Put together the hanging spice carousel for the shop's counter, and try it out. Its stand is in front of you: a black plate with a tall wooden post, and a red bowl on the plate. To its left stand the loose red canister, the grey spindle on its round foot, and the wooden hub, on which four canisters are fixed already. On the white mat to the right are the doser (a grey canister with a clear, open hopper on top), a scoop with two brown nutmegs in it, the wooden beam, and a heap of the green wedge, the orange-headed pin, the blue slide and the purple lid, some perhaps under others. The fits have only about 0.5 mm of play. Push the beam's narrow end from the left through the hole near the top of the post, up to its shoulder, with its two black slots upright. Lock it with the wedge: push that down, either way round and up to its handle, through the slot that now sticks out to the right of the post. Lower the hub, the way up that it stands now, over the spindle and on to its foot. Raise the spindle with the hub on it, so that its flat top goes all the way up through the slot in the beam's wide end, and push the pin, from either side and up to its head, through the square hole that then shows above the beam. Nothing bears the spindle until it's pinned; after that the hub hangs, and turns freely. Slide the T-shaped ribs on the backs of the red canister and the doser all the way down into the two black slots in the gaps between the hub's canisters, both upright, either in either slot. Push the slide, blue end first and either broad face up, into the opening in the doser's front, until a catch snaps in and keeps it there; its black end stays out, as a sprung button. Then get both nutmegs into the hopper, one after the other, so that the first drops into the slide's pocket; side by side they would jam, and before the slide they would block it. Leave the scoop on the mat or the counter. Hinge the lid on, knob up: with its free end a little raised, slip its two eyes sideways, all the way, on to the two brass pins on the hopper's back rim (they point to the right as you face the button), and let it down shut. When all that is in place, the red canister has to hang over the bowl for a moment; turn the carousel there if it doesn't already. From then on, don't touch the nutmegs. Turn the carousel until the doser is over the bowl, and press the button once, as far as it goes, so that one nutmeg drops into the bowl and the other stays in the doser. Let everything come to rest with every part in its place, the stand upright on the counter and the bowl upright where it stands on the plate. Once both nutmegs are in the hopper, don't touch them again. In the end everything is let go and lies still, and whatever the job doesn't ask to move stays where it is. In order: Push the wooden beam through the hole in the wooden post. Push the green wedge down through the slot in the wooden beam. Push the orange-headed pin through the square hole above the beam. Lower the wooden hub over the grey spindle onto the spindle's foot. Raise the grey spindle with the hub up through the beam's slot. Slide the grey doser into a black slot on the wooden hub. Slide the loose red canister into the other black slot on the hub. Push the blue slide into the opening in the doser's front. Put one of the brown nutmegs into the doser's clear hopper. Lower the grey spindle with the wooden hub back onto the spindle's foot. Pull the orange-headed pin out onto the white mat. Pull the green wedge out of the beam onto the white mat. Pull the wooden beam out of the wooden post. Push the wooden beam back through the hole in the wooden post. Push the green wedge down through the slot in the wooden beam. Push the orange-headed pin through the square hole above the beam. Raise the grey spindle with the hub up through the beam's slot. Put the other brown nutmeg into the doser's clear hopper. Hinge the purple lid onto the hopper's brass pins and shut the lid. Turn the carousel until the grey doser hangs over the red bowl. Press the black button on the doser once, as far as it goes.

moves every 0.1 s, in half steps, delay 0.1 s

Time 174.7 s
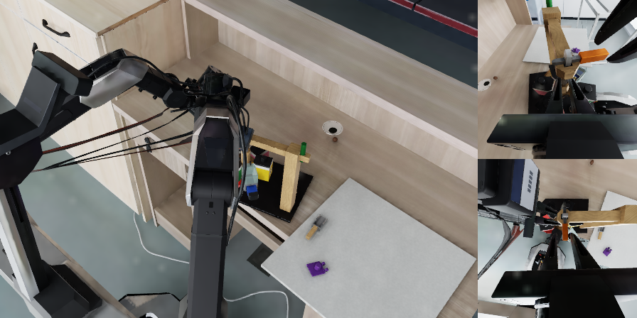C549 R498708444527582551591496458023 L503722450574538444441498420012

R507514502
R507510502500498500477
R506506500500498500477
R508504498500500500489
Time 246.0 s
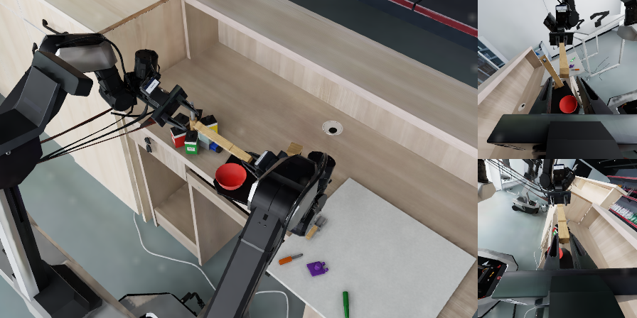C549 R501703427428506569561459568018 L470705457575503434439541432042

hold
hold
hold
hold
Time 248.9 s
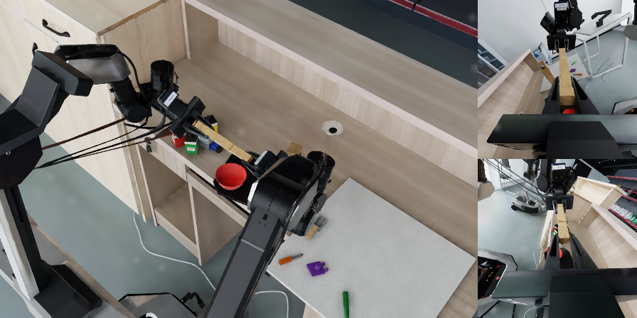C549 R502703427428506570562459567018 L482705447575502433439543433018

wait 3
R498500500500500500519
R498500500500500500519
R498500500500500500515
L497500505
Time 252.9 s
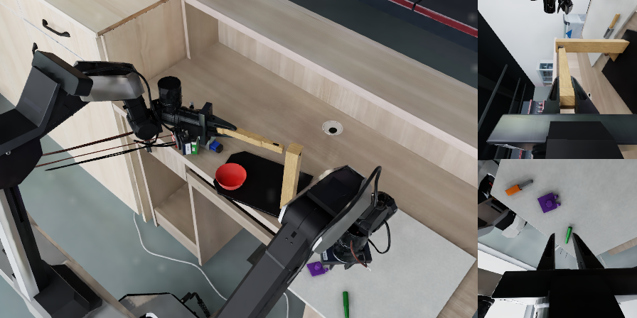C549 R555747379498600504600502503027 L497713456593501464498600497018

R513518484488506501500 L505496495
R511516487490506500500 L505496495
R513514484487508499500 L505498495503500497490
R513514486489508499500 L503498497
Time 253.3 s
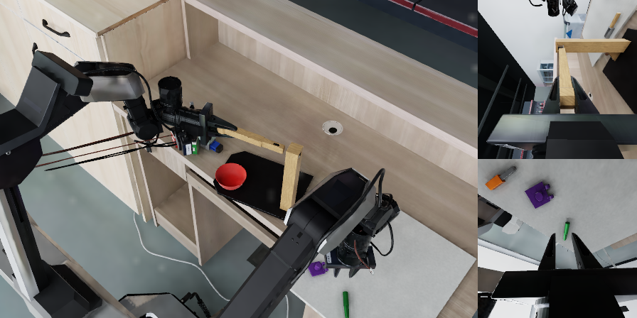C549 R558749377499600495600501498027 L497713455593501464499600498018

R511514487489506499500
R511512487489506499500
R510512489492506500500
R508510490492504500500 L502500500
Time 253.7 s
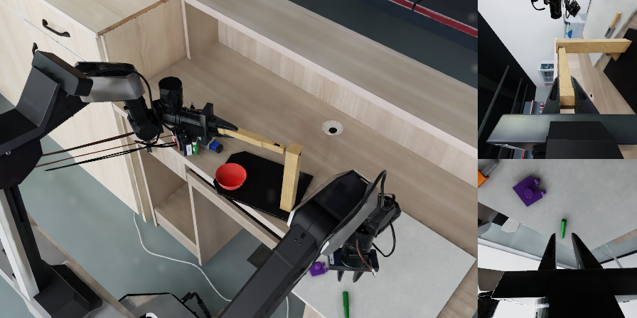C549 R560751375500599490600500494027 L497713455593501464499600499018

R508508490492504500500 L502500500501498498490
R504506493
R503504495
R501502496
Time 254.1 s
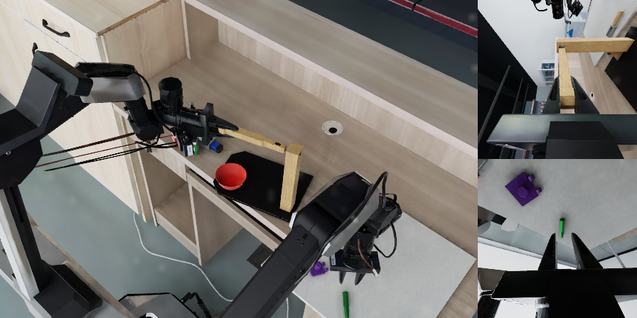C549 R560752374500599486600499493027 L498713455594500465500600499018

R501502496
R501502496
R501502496
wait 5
L503500495
L506500490
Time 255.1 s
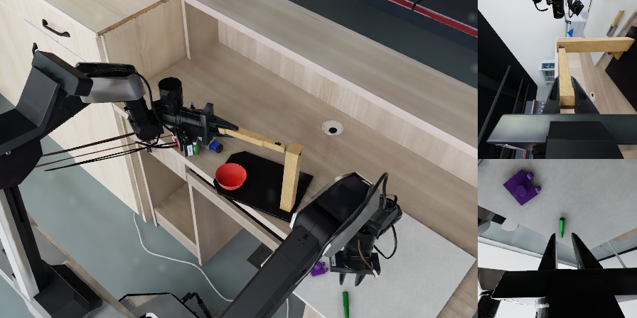C549 R561752374499599486600500493027 L498712455594500465500600500018

L505500488
L504500493
L505502497
L504502499
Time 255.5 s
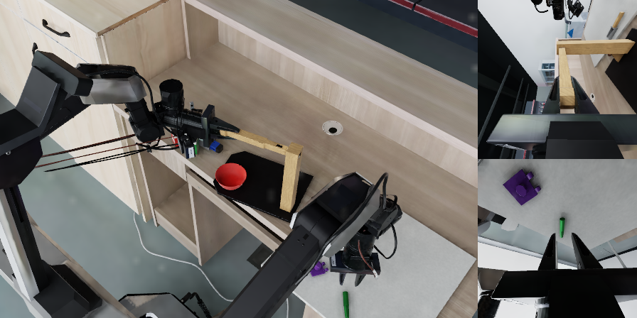C549 R561752374499599486600499493027 L499713453594500465500600500018

hold
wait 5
L502500500
L504498499
L503500497
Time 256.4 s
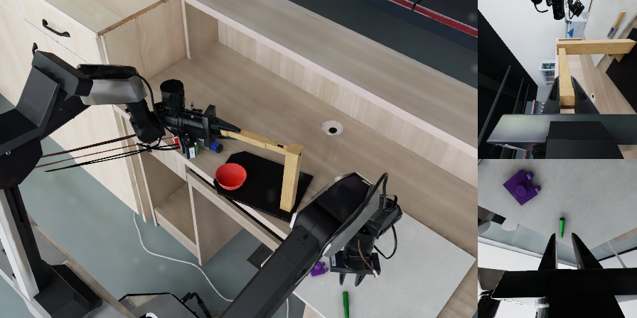C549 R561752374499599486600499493027 L499712453594499465500600500018

L503502497
L507502496
L511500495
L513500493
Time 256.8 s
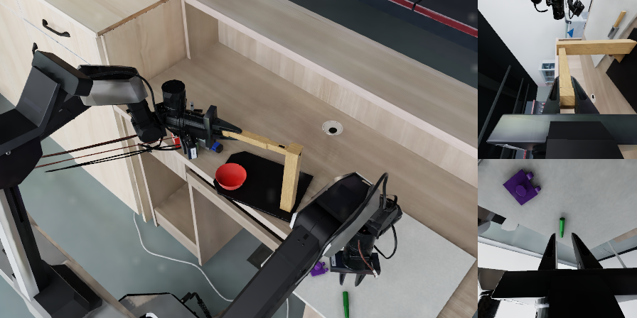C549 R561752374499599486600499493027 L501713453594500465500600500018

L513500493
L511500493
L513500493
L513500493
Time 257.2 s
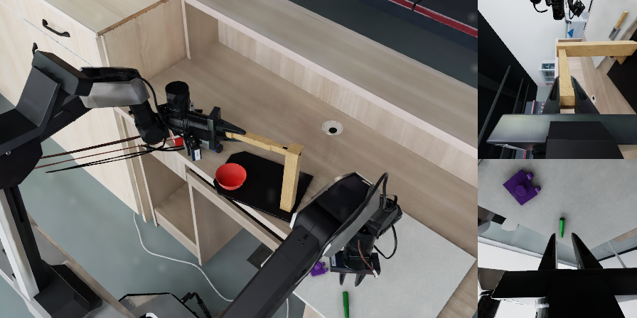C549 R561752374499599486600499493027 L503713452594500465500600500018

L513500493
L513500493
L513500495
L511500493
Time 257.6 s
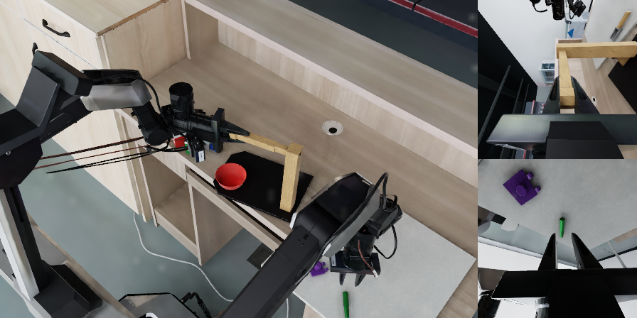C549 R561752374499599486600499493027 L505713450594500465500600500018

L511500493
L513500493
L513500493
L513500493
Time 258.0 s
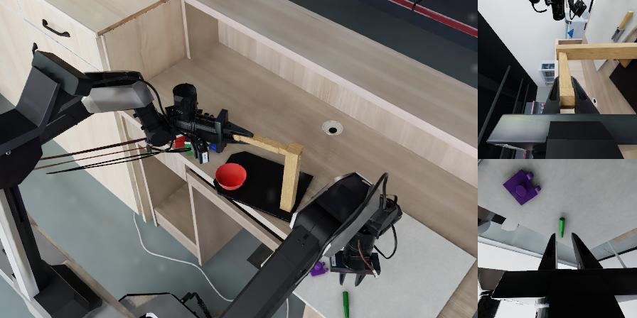C549 R561752374499599486600499493027 L507713449594500465500600500018

L513500493
L511500495
L513500493
L513500493
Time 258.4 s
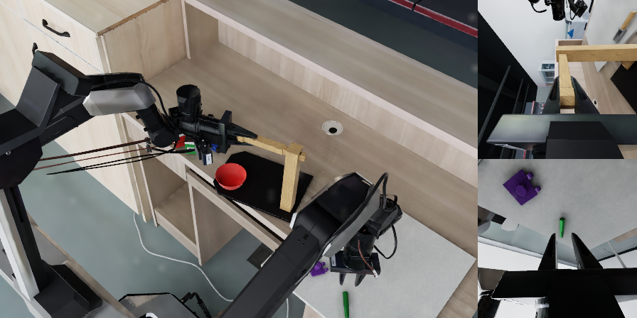C549 R561752374499599486600499493027 L510713448594500465500600500018

L511500493
L509500496
L507500496
L503500497
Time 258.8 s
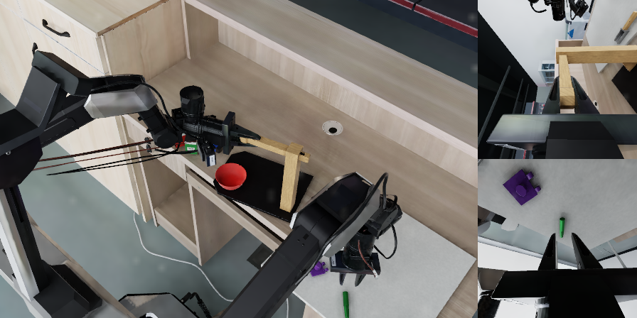C549 R561752374499599486600499493027 L511713447594499465500600500018

hold
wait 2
R500520498
R501536496
R498542492
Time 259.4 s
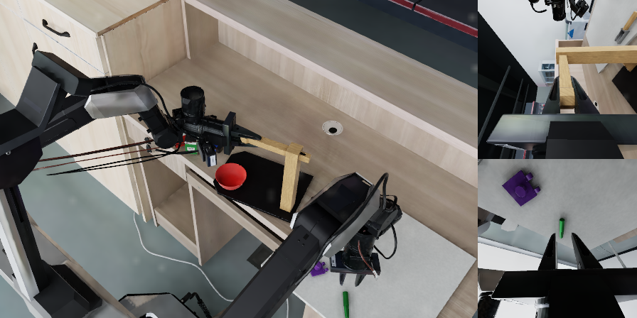C549 R561755374500599487600499492027 L512713447594499465500600500018

R493540489
R494532491
R497522495
R497518495
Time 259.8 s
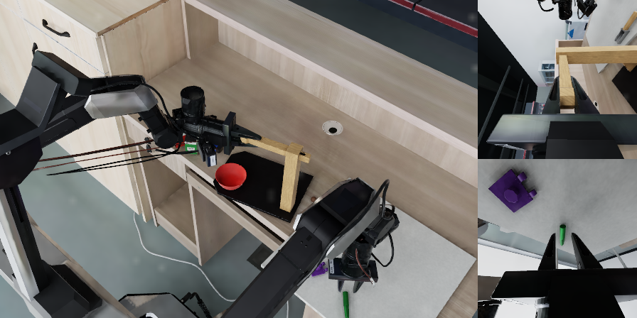C549 R561760373499599486600499492027 L512713447594499465500600500018

R499518496
R497518495
R497518495
R497514495
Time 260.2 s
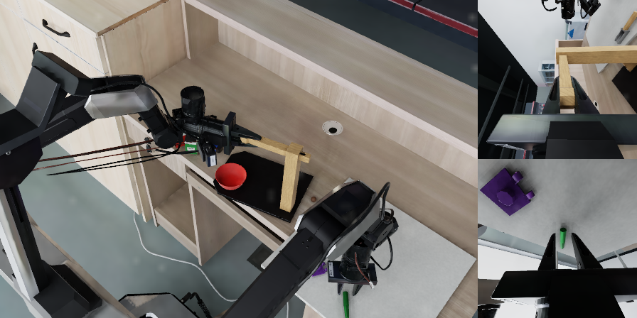C549 R561763372500599486600499492027 L512713447594499465500600500018

R497514497
R497510497500498502473
R497506497500498502473
R499502496500500500486
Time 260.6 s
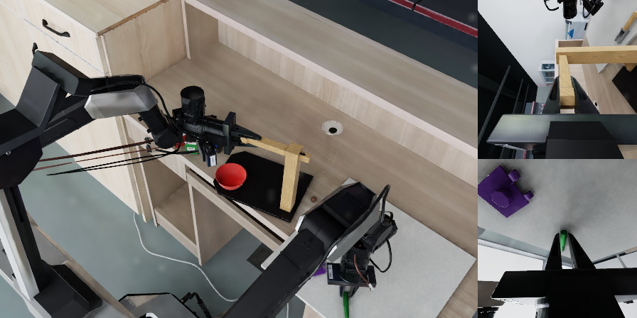C549 R561764372500599486600499493011 L512713447594499465500600500018

R500502498500500500490
R498502499500500500490
R498502499500500500490
hold
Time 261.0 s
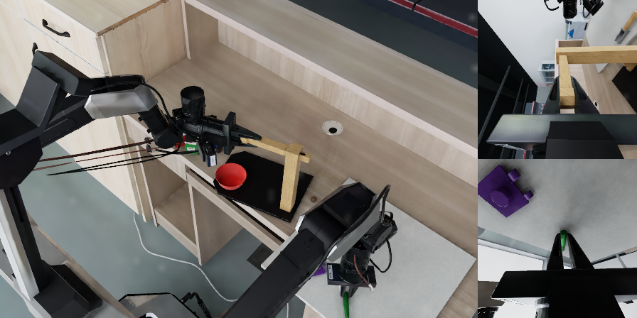C549 R561764372500599486600499493011 L512713447594499465500600500018

hold
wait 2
R495462505503504497490
R489422513509506494490
R487408530519510485490
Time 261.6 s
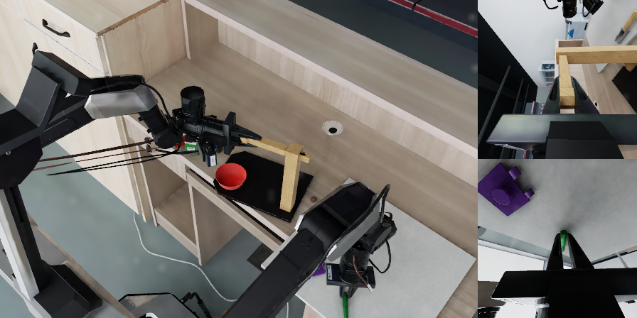C549 R559761371500599486599499490011 L512713447594499465500600500018

R488410550529514476490
R481420554531514476490
R476424551529514476490
R478424551531514476490
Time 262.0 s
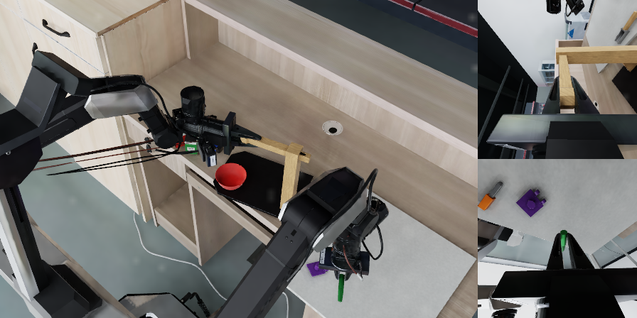C549 R556748379513599503596488475011 L512713447594499465500600500018

R476424551531514476490
R475424549529514476490
R475424549529514474490
R473426550529514474490
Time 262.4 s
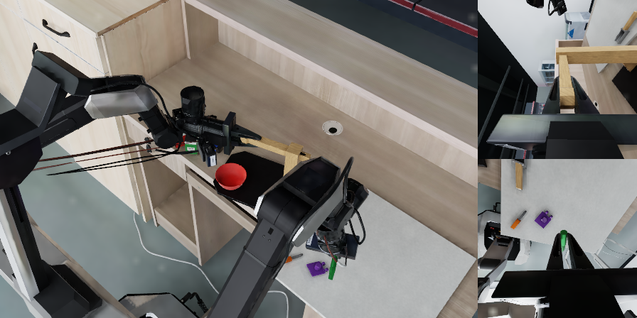C549 R552737387529594518589479460011 L512713447594499465500600500018

R471426550531512476490
R471426549532512478490
R473426548529514476490
R471428549529514476490
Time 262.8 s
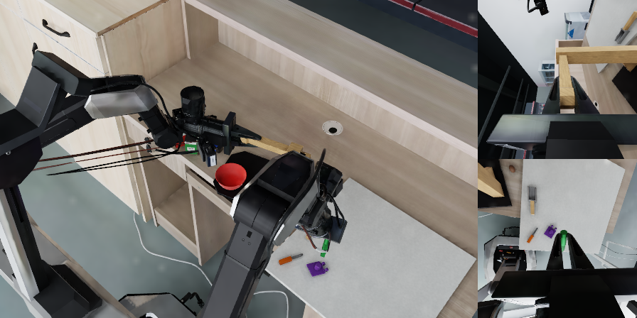C549 R548726394547584529580475445011 L512713447594499465500600500018

R468428551530512478490
R467430548530512478490
R469428549532514478490
R469432551530514478490
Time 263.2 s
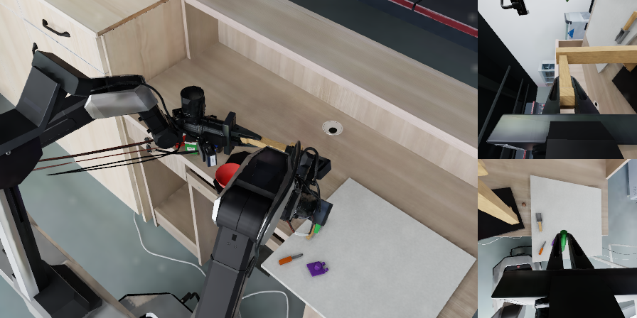C549 R544714402563569536568475431011 L512713447594499465500600500018

R468434553530512478490
R471438557530512478490
R475444558530514478490
R479452563530514480490
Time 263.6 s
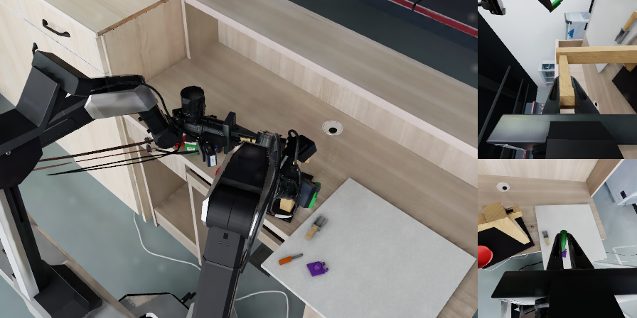C549 R541703410577550539555479419011 L512713447594499465500600500018

R482458566528514481490
R487464571528514479490
R489470571526514481490
R490486550516508490490
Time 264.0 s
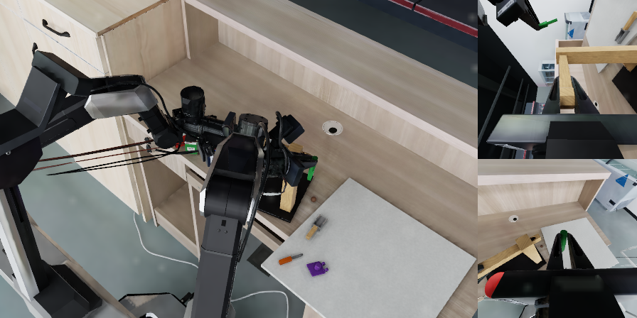C549 R540695421588531536542488410011 L512713447594499465500600500018

R492490543514506490490
R496482540516508488490
R494484543516506490490
R493490537512506491490
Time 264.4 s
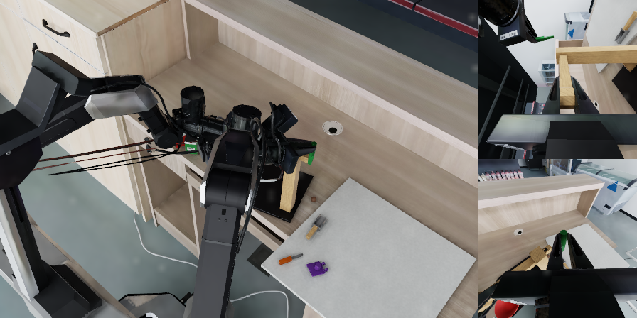C549 R540693427591523534537493407011 L512713447594499465500600500018

R496492524507504494490
R493498520505502497490
R490498519507502496490
R489500521508500498490
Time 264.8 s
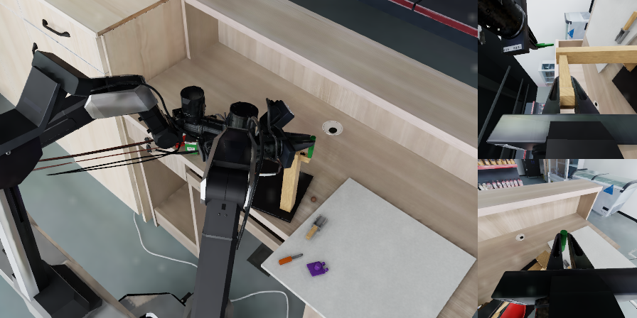C549 R540693431593517532533496406011 L512713447594499465500600500018

R488504519506500499490
R492500516505502497490
R491498515505502497490
R491498515505500497490
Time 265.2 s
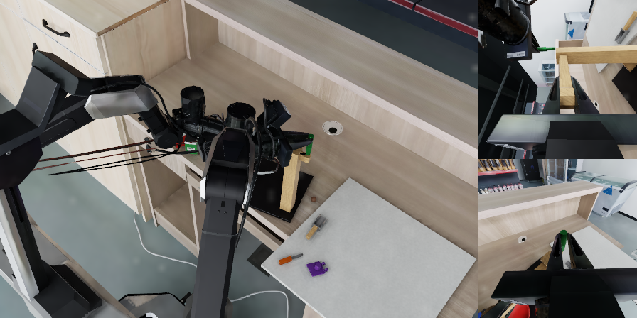C549 R539694433594515531532497405011 L512713447594499465500600500018

R491496513
R494494508
R493492506
R495490505
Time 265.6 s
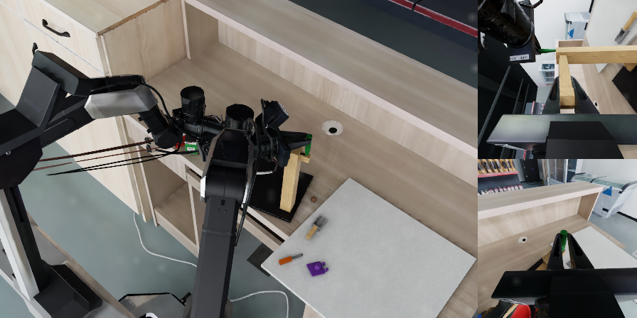C549 R538695434594514531532497405011 L512713447594499465501600500018

R495490505
R495490505
R495492503
R497494503
R499494502
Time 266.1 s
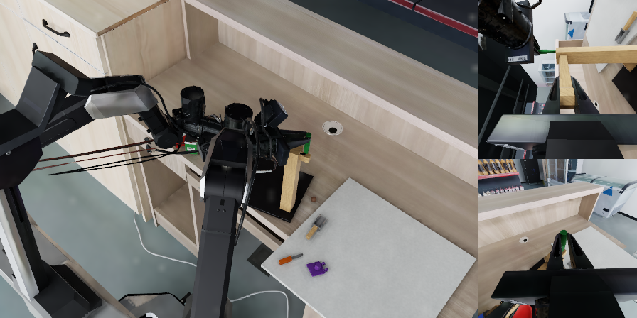C549 R538694435594514531532498405011 L512713447594499465501600500018

R500496500
hold
hold
R498506500500502502490
R495510503
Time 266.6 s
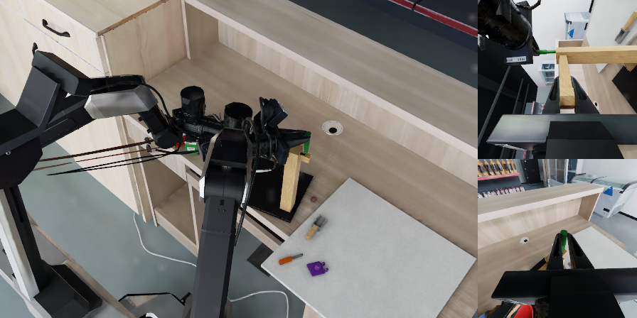C549 R538694435594514531531499405011 L512713447594499465501600500018

R491512506
R491514504500500502490
R495516503
R498514500
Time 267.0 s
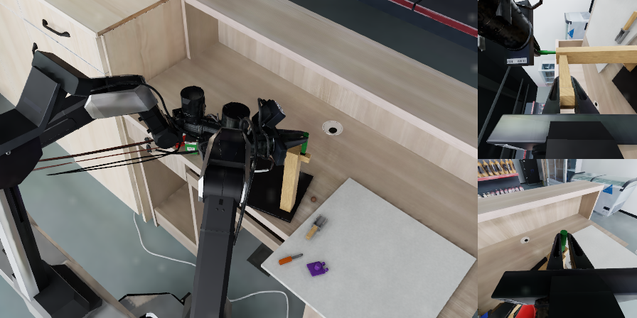C549 R536696436594514531531500405011 L512713447594499465501600500018

R500510500
R500508500
R500504500
R500504500
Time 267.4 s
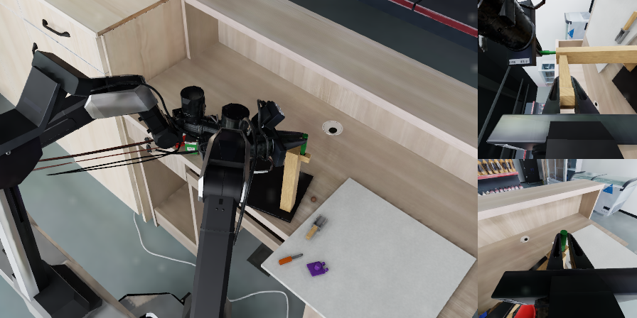C549 R536697436594514531531500405011 L512713447594499465501600500018

R500504500
R500504500
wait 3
R502502501
R504502501
R504504501
R502506500
R502508500
R502508500
R502504500
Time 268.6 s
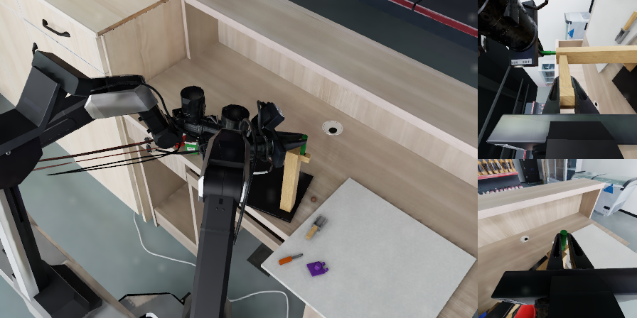C549 R536698436594515531531500405011 L512713447594499465501600500018

hold
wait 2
R502506500
R502512500
R502516500
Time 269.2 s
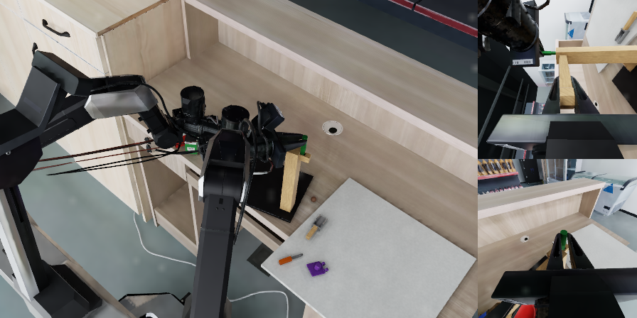C549 R536698436594514530531500405011 L512713447594499465501600500018

R501520498499498502490
R502522500
R500516500
R500516500
